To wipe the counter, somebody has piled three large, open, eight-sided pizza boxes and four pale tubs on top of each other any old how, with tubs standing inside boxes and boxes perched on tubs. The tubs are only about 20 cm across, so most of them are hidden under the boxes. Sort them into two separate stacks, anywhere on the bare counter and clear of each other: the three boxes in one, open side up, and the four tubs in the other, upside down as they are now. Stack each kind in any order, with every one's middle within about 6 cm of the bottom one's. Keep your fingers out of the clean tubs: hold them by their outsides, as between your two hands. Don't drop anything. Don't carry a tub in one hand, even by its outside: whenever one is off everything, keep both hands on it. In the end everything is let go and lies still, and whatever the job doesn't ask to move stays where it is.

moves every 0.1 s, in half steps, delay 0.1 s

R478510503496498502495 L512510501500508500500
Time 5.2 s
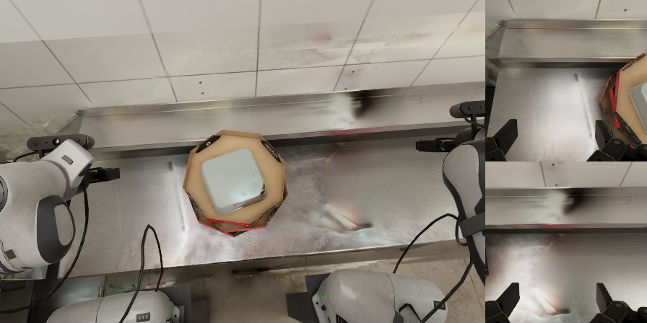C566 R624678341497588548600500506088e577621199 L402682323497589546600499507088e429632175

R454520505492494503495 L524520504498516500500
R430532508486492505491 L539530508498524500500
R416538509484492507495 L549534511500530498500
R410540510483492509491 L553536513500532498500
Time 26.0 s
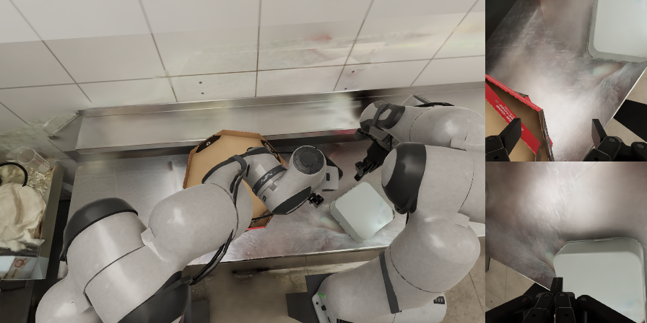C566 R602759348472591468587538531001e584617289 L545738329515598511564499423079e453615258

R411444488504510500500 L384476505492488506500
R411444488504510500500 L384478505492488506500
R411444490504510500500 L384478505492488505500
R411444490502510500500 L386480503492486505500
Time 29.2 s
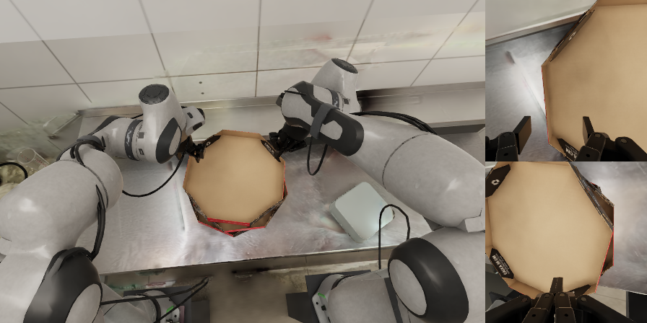C566 R523715351464591480593537502001e574606257 L451727355506600501598495481062e423606250

R478484493 L470488494496490504500
R482486493502502498500 L472488494496490504500
R488488495 L477488491496492504500
R492492495 L483490489496494504500
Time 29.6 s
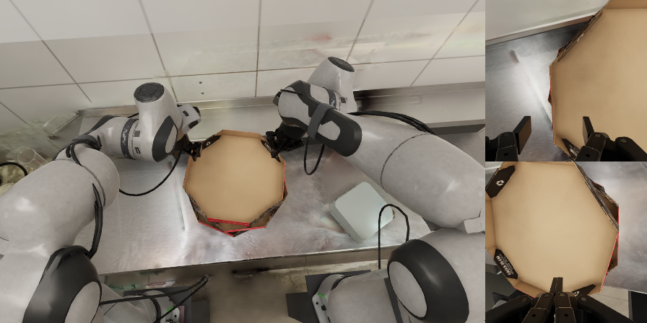C566 R521714351464591480593537501001e573606257 L448727356506600501598495484062e422606250

R496494494 L485490489496494504500
R498494494 L487490489496494504500
R498494494 L487490489496494504500
R498494494 L487492491496496504500
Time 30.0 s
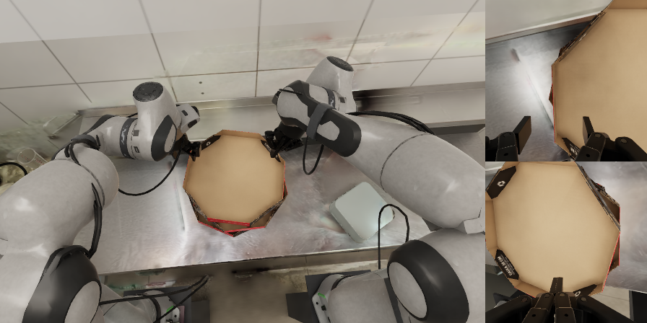C566 R520714351464591480593537501001e573606257 L448727355506600500599495485062e422606250

R500496494 L492492493
R502500494 L496494496
R504502496
R506506496
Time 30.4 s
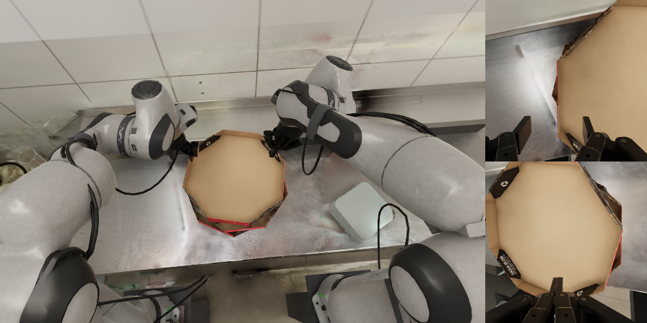C566 R519712351464591481593537501001e573606256 L446726354504600499599496487062e422606250

R506506498
R504504500
R504502502
R502502504
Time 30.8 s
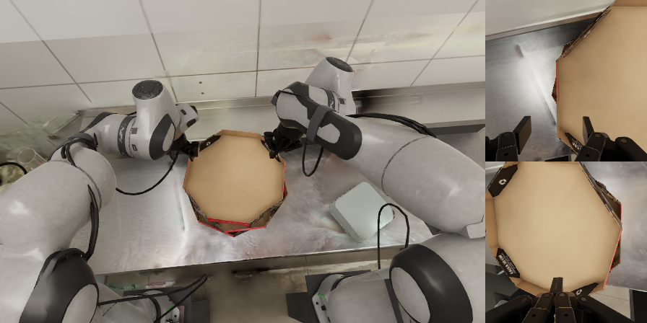C566 R520713350464591480593537501001e574606256 L446725354504600499599496487062e422606249

hold
hold
hold
hold
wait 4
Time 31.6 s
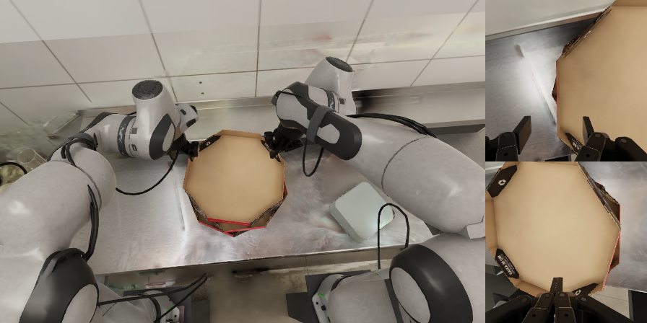C566 R520713350464591481593537501001e574606256 L446725354504600499599496487062e422606249

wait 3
L500528500500500500490
L500552502500500500490
L500578504502500500486
L502596506502498498495
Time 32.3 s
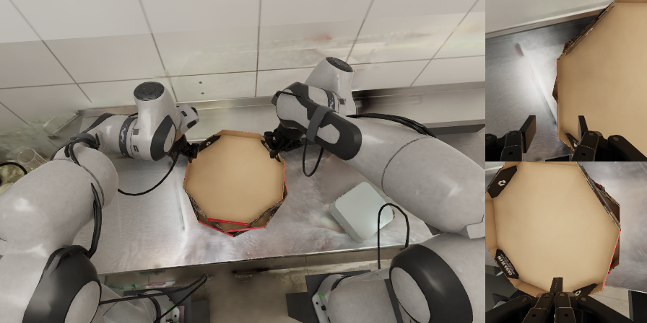C566 R520713350464591481593537501001e574606256 L446729354503600498599497487052e423607251

L504602506502500498490
L506604506502500496495
L506594506504500496489
L506588508504500496493
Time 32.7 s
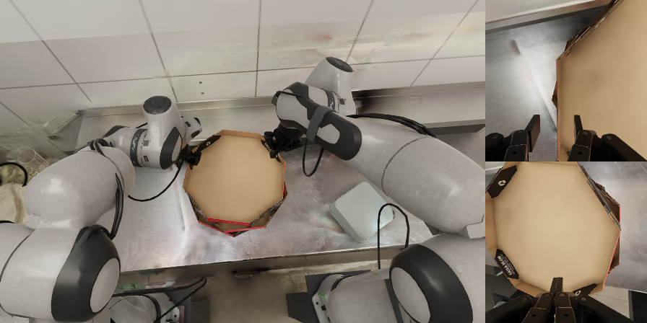C566 R520713350464591481593537501001e574606256 L446743354502600498599498488042e427609258

L505558508504502496460
L505534508504502496464
L503512508504502494466
L505500508506500494476
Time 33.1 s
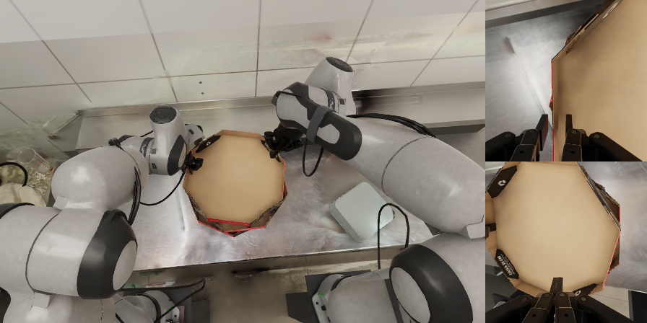C566 R520713350464591481593537501001e574606256 L446752354501600497599499488024e431611264

L503498510506500494486
L505498508506500494495
L504480494
L505462478
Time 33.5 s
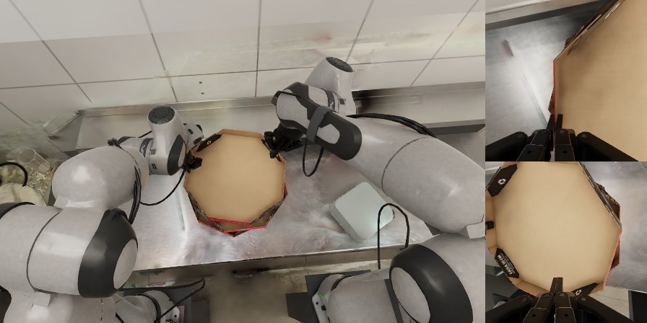C566 R520713350464591481593537501001e574606256 L446752355503600499599497487003e431611264

L505436460
L505414446
L501426448
L499446458
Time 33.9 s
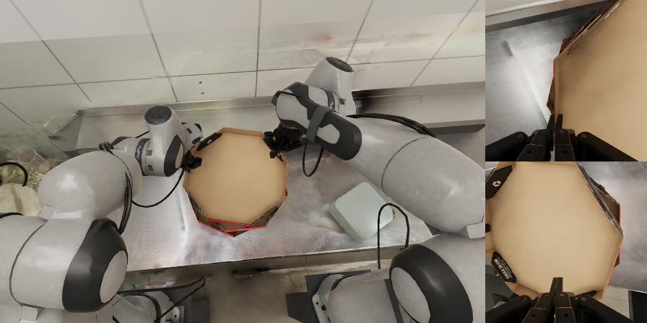C566 R520713350464591481593537501001e574606256 L447746353505600500599496486003e428609260

L498468468
L494486474
L495492480496498504496
L495492482496498504496
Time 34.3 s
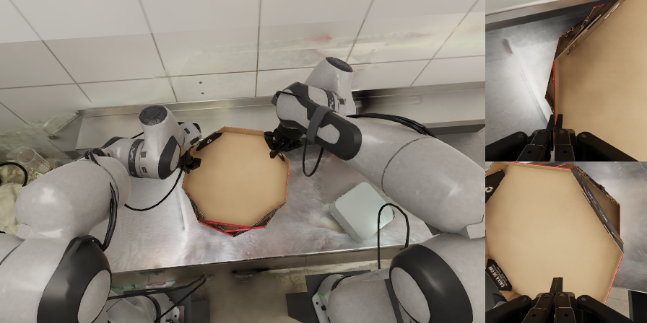C566 R520713350464591481593537501001e574606256 L447742350506600501599494486003e425607254

L497492488
L499490492
L500494496
L502496498
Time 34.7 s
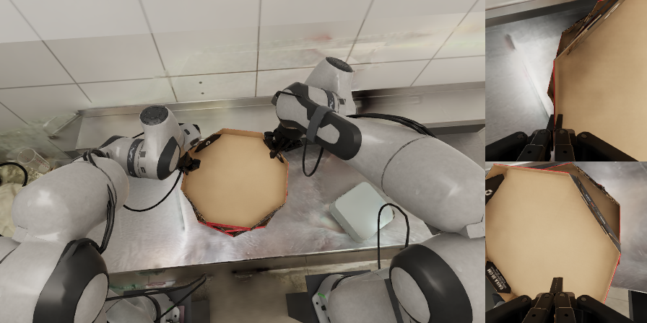C566 R520713350464591481593537501001e574606256 L447741348504600500599496487003e424607253

hold
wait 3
L476504498
L450504495
L419504493
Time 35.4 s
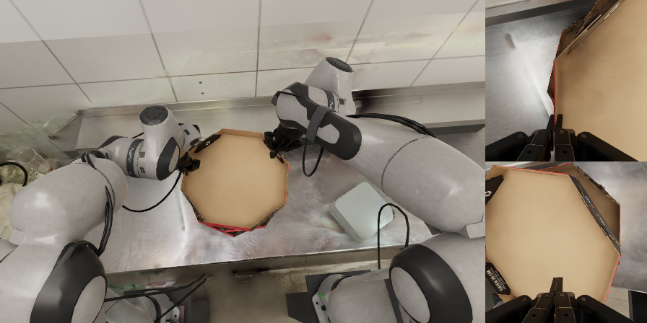C566 R520713350464591481593537501001e574606256 L446741347504600499599496487003e423607252

L399502492
L391500491
L393498489502506498496
L397498489502508498496
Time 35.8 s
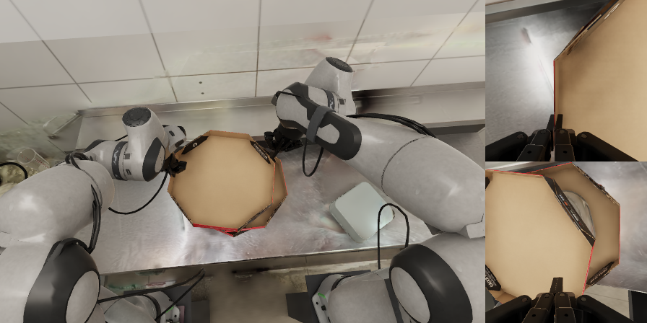C566 R520713350464591481593537501001e574606256 L433742346503600499599497489003e421606251

L399498488502508498496
L399500488502508498496
L399500488502506498496
L397500491502506500496
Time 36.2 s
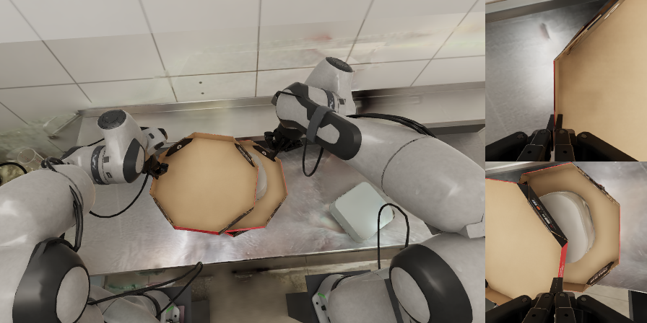C566 R520713350464591481593537501001e574606256 L419742344503600498599496488003e418606249

L397500491502506500496
L397500491502506500496
L397500491502508498496
L397500491502508498496
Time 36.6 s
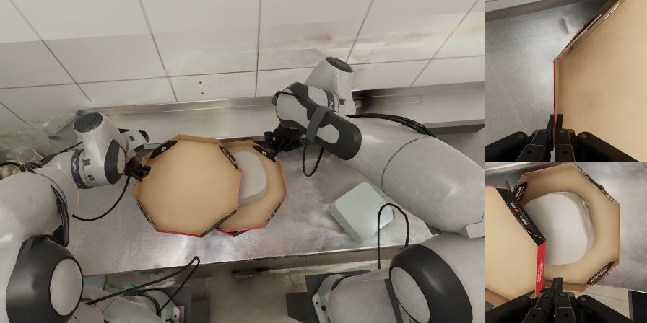C566 R520713350464591481593537501001e574606256 L404742343503600498599497487003e415606248

L395500493502506498496
L393500495502506500496
L394500497502506500496
L392502499502506500496
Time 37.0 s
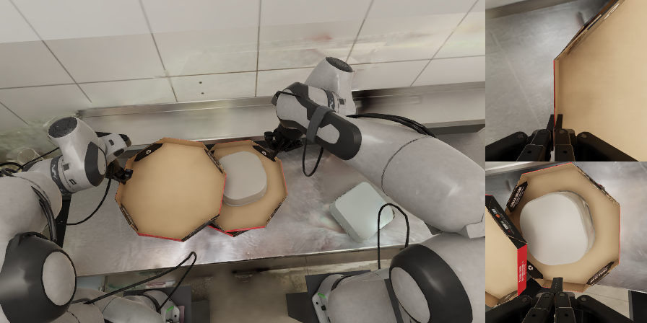C566 R520713351464591481593537501001e574606256 L391742340504600499599496486003e413606248

L390504501500506500496
L388508503
L388510503
L390518503
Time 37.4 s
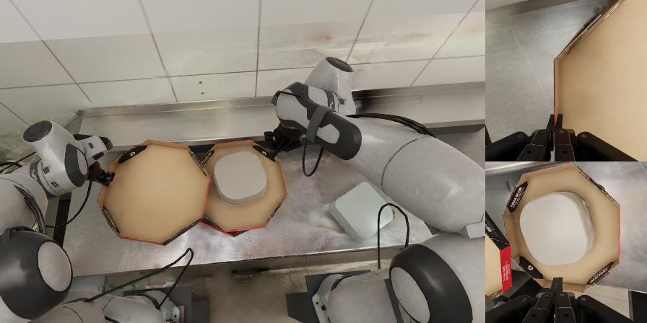C566 R520713351464591481593537501001e574606256 L378742338504600500599496485003e412607248

L390526503498506500496
L394540503
L396550503
L402564504
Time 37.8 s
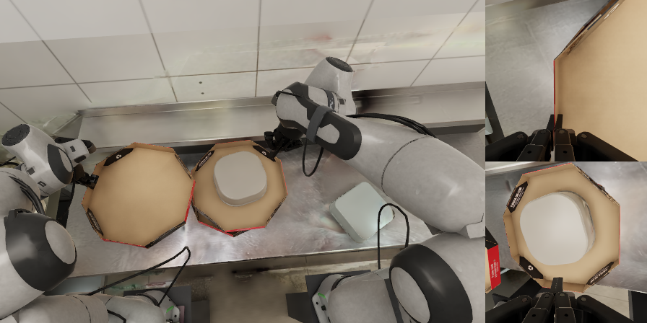C566 R520713351464591481593537501001e574606256 L363745336505600500599495484003e411608255

L404576506
L412586508500504504496
L418594509500506504496
L429602513500506504496
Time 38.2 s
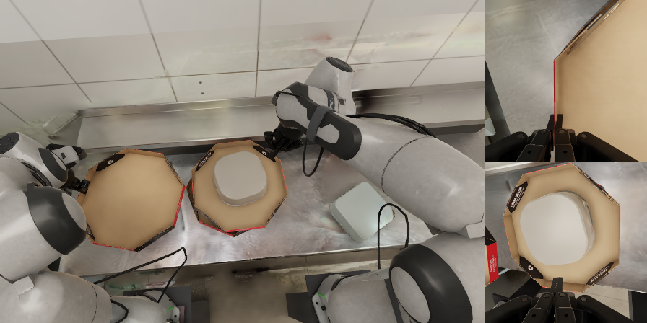C566 R520713351464591481593537501001e574606256 L354752335506600499599494484003e411611265

L435606512500506504496
L443610512
L447612511
L451614511
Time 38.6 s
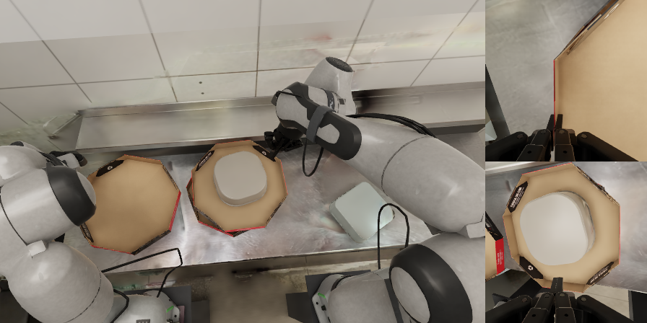C566 R520713351464591481593537501001e573606256 L348766335505600498598495483003e408619279

L454616509
L458618509
L462618508
L468590508
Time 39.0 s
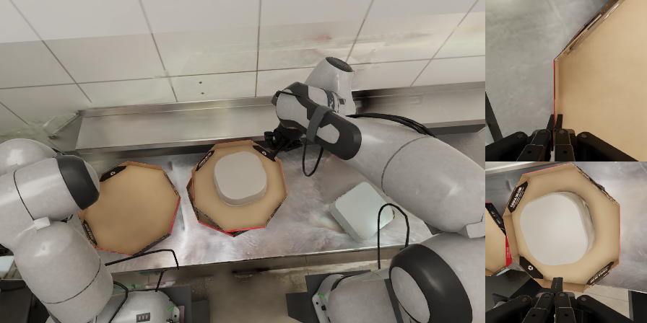C566 R520713351464591481593537501001e573606256 L345780335505600498598495483003e404627288

L470584508
L472576508
L474574506
L476562504
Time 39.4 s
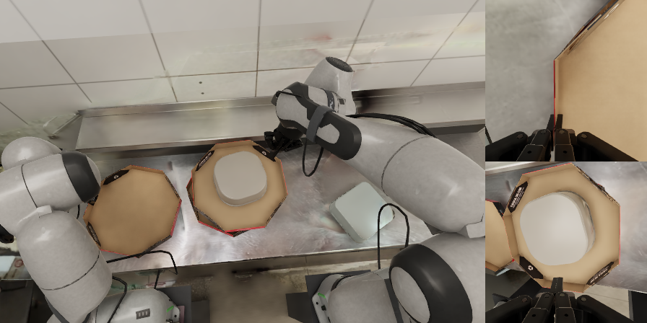C566 R520713351464591481593537501001e573606256 L344790335505600498598495482003e400634294

L476558502
L478554501
L480550501
L480548501
